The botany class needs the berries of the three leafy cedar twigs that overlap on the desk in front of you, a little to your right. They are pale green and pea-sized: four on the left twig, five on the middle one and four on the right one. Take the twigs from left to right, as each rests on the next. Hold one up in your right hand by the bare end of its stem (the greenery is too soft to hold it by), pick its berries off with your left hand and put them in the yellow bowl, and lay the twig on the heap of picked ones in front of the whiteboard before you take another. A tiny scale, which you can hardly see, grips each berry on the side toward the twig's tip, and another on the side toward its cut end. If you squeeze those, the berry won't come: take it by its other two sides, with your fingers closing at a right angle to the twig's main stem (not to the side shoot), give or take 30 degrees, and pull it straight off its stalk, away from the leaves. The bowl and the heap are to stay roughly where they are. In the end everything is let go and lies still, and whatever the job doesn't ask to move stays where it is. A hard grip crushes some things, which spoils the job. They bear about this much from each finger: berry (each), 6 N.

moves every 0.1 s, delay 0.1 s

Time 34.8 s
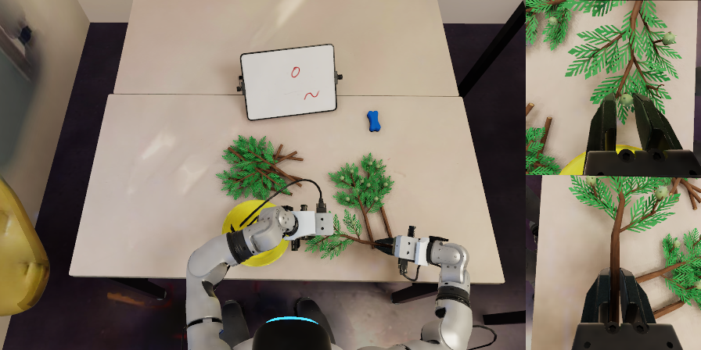C566 R562737306422556529519477595009e584703251 L525729312552584513500516401010e466696286

hold
hold
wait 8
L499488497
L497477493
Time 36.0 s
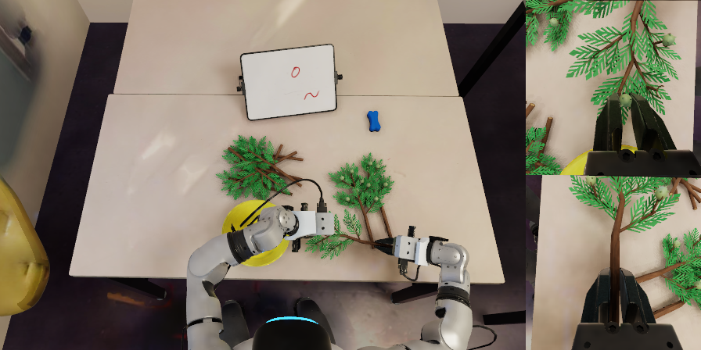C566 R562737306422556529519477595009e584703251 L525728313552584514500517401010e465695286

L485477492496494499500
L474484493492488498500
L465493496489484497500
L463499498489483497500
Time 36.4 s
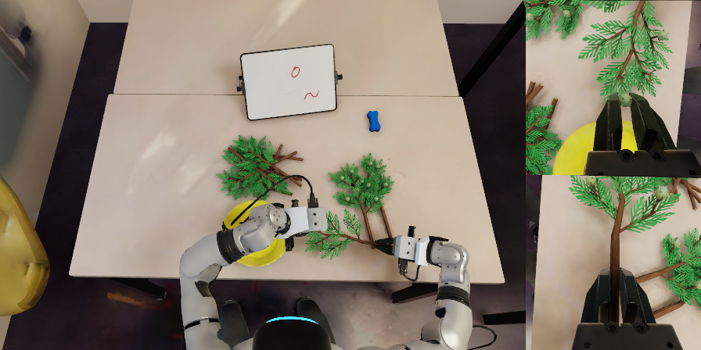C566 R562737306422556529519477595009e584703251 L517721312551584516513510401010e460693285

L466512499490485498500
L469521499492488498500
L480519499495493499500
L487523500498497499500
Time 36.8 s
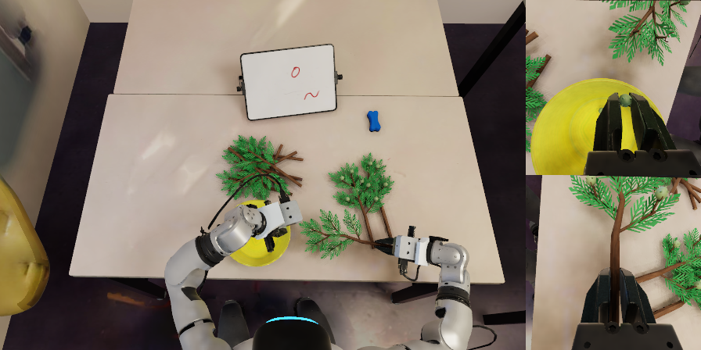C566 R562737306422556529519477595009e584703251 L505726312549585516530500405010e453697282

L492529500
L493525500
L494522501e493506494
L494522501e493506494
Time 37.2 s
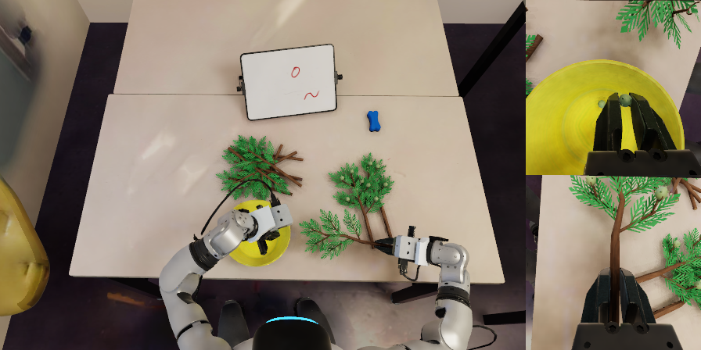C566 R562737306422556529519477595009e584703251 L502733313550585516530500405010e450701279

L495525498
L497521498
L496516500
L495514501
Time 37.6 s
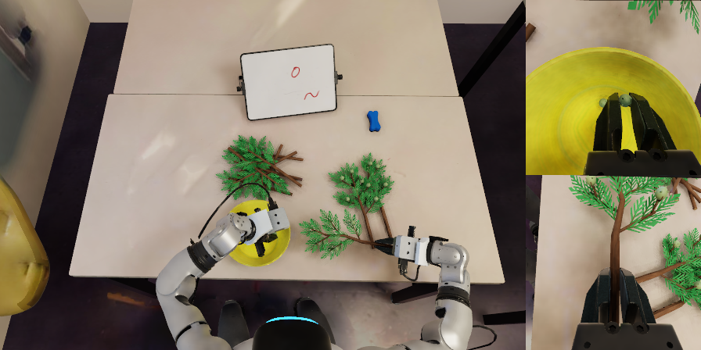C566 R562737306422556529519477595009e584703251 L501740313551585515530499405010e448703278

L496513500
L496513499
L496512499
L497512499
